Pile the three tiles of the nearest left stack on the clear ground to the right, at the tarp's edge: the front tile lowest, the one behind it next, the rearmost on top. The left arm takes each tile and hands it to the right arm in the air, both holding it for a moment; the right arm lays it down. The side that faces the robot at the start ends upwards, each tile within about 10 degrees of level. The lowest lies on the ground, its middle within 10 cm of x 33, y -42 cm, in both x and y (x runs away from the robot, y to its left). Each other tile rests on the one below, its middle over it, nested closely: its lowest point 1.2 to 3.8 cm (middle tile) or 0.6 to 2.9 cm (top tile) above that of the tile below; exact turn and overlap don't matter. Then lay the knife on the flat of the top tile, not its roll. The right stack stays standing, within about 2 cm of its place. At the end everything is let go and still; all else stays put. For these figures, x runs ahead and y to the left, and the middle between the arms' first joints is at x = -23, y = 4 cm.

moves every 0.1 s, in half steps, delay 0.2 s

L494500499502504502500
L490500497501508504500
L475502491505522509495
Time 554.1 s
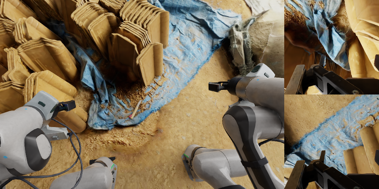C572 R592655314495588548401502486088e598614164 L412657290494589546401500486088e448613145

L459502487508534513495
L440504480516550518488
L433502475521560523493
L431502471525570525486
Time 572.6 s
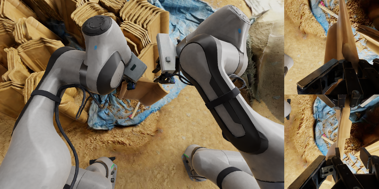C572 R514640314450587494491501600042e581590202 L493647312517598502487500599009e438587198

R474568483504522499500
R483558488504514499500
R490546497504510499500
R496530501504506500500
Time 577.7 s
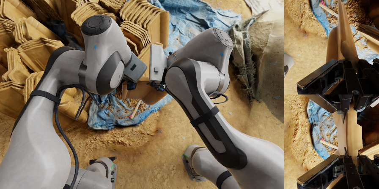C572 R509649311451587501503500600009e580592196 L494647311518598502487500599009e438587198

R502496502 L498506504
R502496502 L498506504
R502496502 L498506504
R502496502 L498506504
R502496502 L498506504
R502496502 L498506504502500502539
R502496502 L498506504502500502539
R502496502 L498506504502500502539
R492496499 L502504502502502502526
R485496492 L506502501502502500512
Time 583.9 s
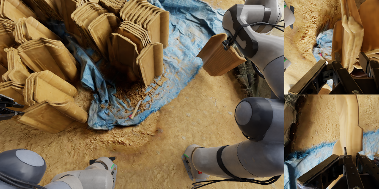C572 R625675376511599495416506446009e597597262 L358668284549587500453527584040e421590218

R508516485493486489491 L504496499
R501510488495490493491 L504496499
R495502493497494496491 L504496499
R494496497 L504496499
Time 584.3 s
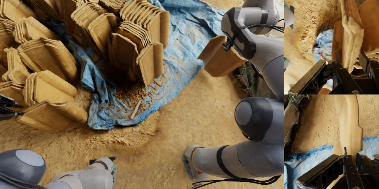C572 R627678375515599493420508441009e597597262 L358668284549587500453527584040e421590218

R496492500 L504498499
R500492498 L504498499
R502494498 L504502499
R504496497 L504504500
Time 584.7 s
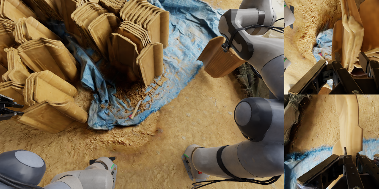C572 R626678375516598493421508439009e597597262 L358667284550587501453526584040e421590218

R502500496 L504504500
R502502496 L504506500
R502504496 L502504500
R502502496
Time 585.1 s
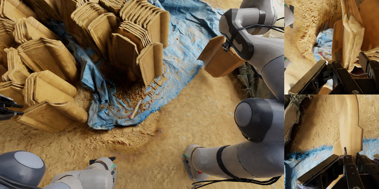C572 R626677375516598493421509439009e596597262 L358667283550587501453526584040e421590217

R502502498
hold
hold
hold
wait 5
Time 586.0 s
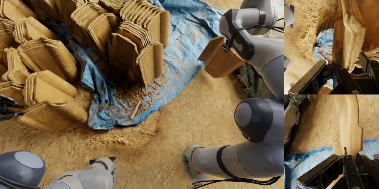C572 R627678374516598492421508440009e597597262 L358667283550587501453527584040e421590217

R502502496502502498491 L500500502506500503500
R505506493 L500502502513500506500
R512512483505504495491 L504502500529502512500
R517518476507506491491 L510502497542502517500
R515522478509506491491 L517500492556504521500
R511522479507504493491 L526498487566506522500
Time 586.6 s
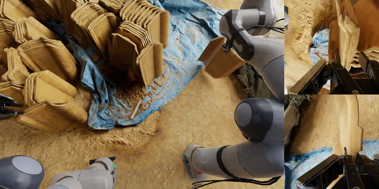C572 R628679373517598492420509440009e597597261 L356668285545589509451516585040e422590209

R502518484507502495491 L530496484571506525500
R497516490506502497491 L531498482573506525500
R487512488509500493491 L529500481569506527500
R478512485511500489491 L525504481565506526500
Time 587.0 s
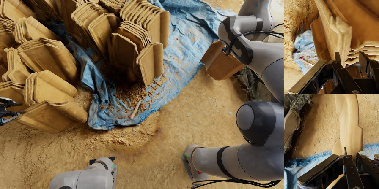C572 R629682371520598493420512442009e596595258 L358668286534586537451482586040e424591185

R461516473516500484491 L520512482550506522500
R446520465521500478491 L516518484536504519500
R429526453530498473491 L508520485521502511500
R420530446536494472491 L498518486511502507500
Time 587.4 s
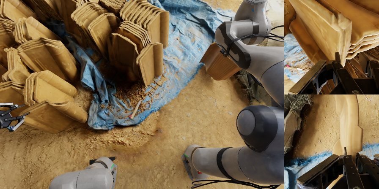C572 R626682369525597497420519443009e594593253 L361669285527576560456455578040e428598165

R412538443540492473491 L492512487505502507500
R411544438542490473490 L485508488
R411550440544490473490 L483504488
R412554443543488475490 L483502488
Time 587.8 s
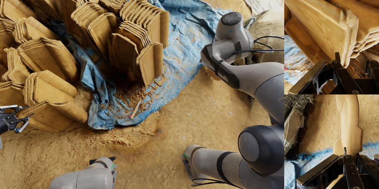C572 R615685363538592510424537446010e590589242 L363671285526573563457451576040e429601160

R414562443541488475490 L483502488
R418564443537486476490 L483502488
R432562449531488478490 L485502488
R443556455527490481490 L489502489
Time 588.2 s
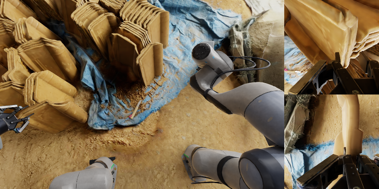C572 R602692356551580530434559453010e587588232 L363671285526573563458450576040e429601160

R453548460518492488515 L493502493
R458542463511494493515 L498502498
R460548463504496497530
R459562459500498498523
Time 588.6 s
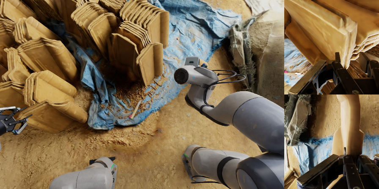C572 R593700350557570543443572460017e584587230 L361671283524573563459449575040e430601160

R454590446498500500515
R449616437496500500506
R448636435494500501500
R447648437492500501500
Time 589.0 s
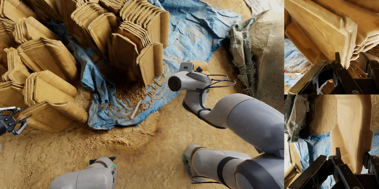C572 R586705347557567546444574463040e583588232 L361671283524573563459449575040e430601160

R455648442490500501500
R464644447490502499500
R472636454490502499500
R479626461492502499500
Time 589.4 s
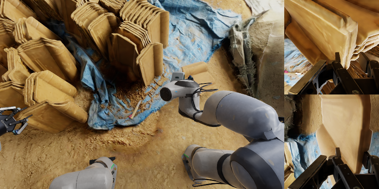C572 R579719341557568547443573462040e582589240 L361671283524573563459449575040e430601160

R482608469492502499500
R487594474492502499500
R491580477492502497500
R495568477494500497500
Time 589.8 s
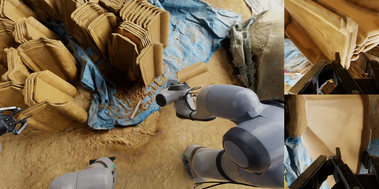C572 R575735337556569546443572462040e580593253 L361671283524573563459449575040e430601160

R497560475494500497500
R497556473494500497500
R496552469494500497500
R494548467494500497500
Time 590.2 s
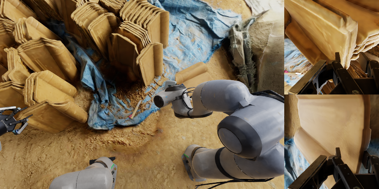C572 R573741337556569546443572462040e580596260 L362671283525573563459449575040e430601160

R492542465494500497500
R492538465494500497500
R491530463494500497500
R491522461494500497500
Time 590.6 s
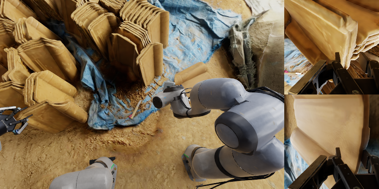C572 R572743337556569546443572462040e579598262 L362671283525573563459449575040e430601160

R489516458494500497500
R489512456492502497500
R484494448492502497500
R478486435490502499500
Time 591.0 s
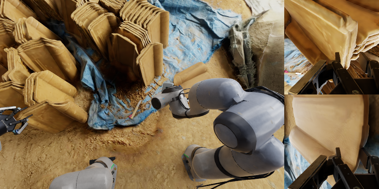C572 R570743337556568547443573462040e578598262 L362671283525573563459449575040e430601160

R477454425488502500500
R482422419484500498500
R494394421484500498500
R502378422486498498500
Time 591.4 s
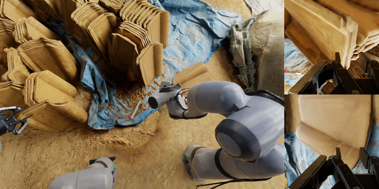C572 R564733337557567547442574465040e578594253 L362671283525574563459449576040e430601160

R507404424488496499500
R511438427488496499500
R513490431486498500500
R512530437484498502500
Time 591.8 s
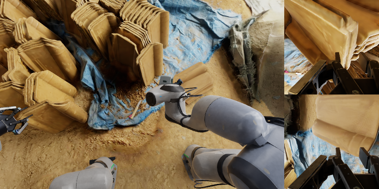C572 R563710335558566549444575466040e579589235 L362671283525574563459449576040e430601160

R511552445482500502500
R506562448480500501500
R504562450479500503500
R504560452479498503500
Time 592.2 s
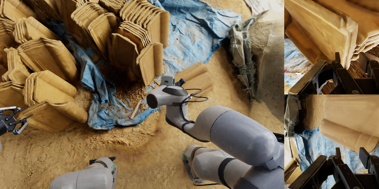C572 R564706333558565549444576467040e579588227 L361671283525574563459449575040e430601160

R501554460484498502500
R499538474490498501500
R498522488494500501500
R494510499
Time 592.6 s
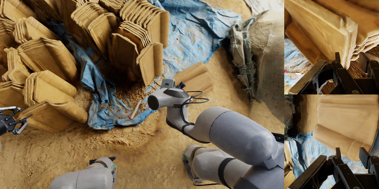C572 R565712327558568545444573461040e579588227 L361671283524574563459449576040e430601160

R496500503
R497496508
R497494508
R497494508
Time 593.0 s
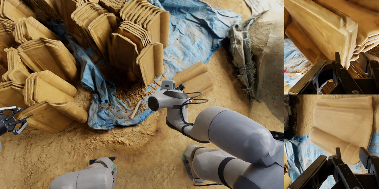C572 R564714326557569544443572460040e579588228 L361671283525574563459449576040e430601160

R499494508
R499496506
hold
hold
R504502500
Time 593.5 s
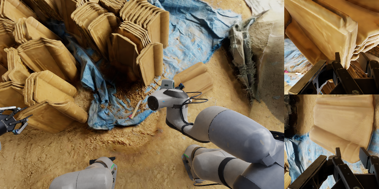C572 R564713327557569544443572460040e579588228 L361671283525574563459449576040e430601160

R504502499
R504502500 L500506498
L500512496
L503524494
L503536490
L505540491
L505540491
L503536492
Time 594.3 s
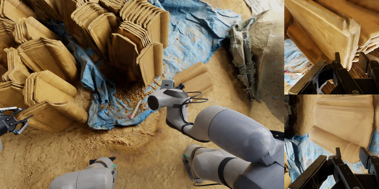C572 R564714327557570544443572460040e579588228 L362674283525574562458451576040e429600160

L501532494
L500530496
L500530496
L500526496503500504500
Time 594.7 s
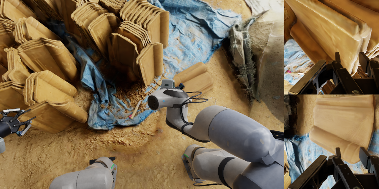C572 R564714327557569544443572460040e579588228 L362677281526575561458452577040e429600160

L500522496505500505500
L505520489505500505500
L508520481507500505500
L516518468511500507500
L522516452515498508500
L529514433519498508500
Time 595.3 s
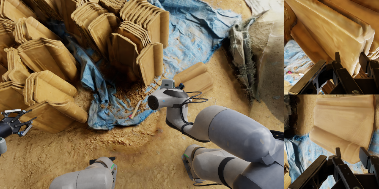C572 R564714327557569544443572460040e579588228 L363678281526574561458451577040e430601160

L536514420523498509500
L540516410525498509500
L544518407527500507500
L546522409528500505500
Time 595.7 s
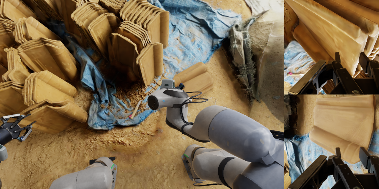C572 R564714327557569544443572460040e579588228 L363677273523571567459445573040e437606153

L547526415528502505500
L547528431526502505500
L545528445522502505500
L540524467518502504500
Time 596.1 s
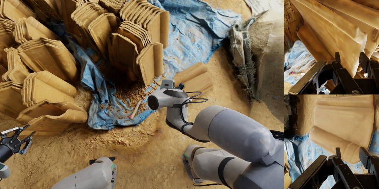C572 R564714327557569544443572460040e579588228 L366677260521563574459437566040e448615144

L536520482511504505500e540558467
L531508494509504505500e528550471
L526494499507504505500
L524488503506502503500
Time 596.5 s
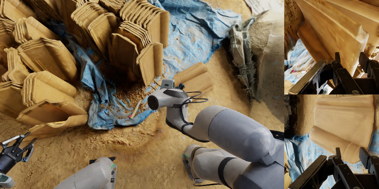C572 R564714327557569544443572460040e579588228 L368678255521560578459433562040e454620140

L520484504506500503500
L519482506508500501500
L519480510510500501500
L519480510510500501500
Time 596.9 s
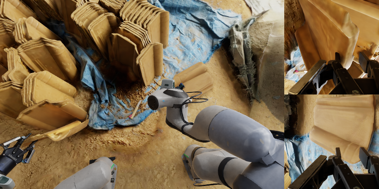C572 R564714327557569544443572460040e579588228 L369679253522561577460434564040e455622139

L519480510510500501500
L519480510510500501500
L519480510510500501500
L519480510510500503500
L517482510508500503500
L513486508508498501500
L505492505
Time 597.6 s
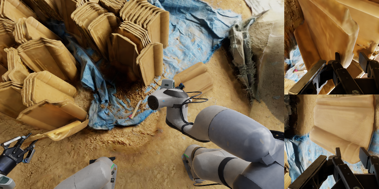C572 R564714327557569544443572460040e579588228 L370677254522559578461432562040e456624138

hold
L496502501
L492504501
L492504501
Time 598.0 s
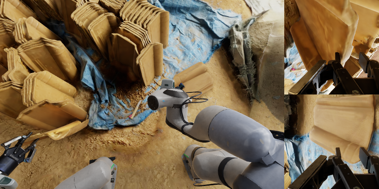C572 R564714327557569544443572460040e579588228 L372675255521557579461430560040e458627137

L492504501
L492504501
L492504501
L492504501
L492504501
L492504501
L494504501
L496504501
L496506501
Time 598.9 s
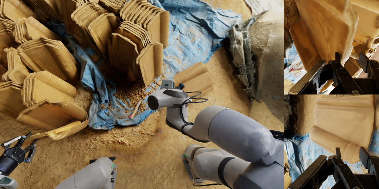C572 R564714327557569544443572460040e579588228 L371675255520557580460430560040e458627137

L498504502
L498504500
hold
hold
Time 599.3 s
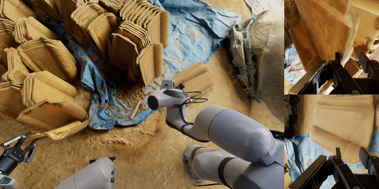C572 R564714327557569544443572460040e579588228 L371676255520557580460431560040e458626137

hold
hold
hold
hold
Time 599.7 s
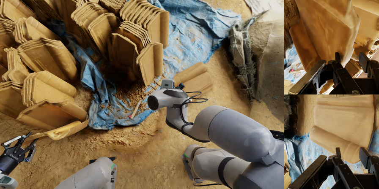C572 R564714327557569544443572460040e579588228 L371676255520557579460431560040e457626137

hold
hold
L498500498492500499500
L496504500486500498500
